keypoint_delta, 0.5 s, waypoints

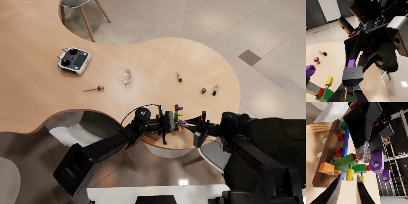R 152 754 291, -91 27 33, -5 -84 53, 22. L 110 729 285, 96 24 17, 11 22 -97, 10. Camera 877, -1 88 48, 100 1 0

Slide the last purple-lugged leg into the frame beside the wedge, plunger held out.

R500500500500509493499488506 L500502500501504486498499513
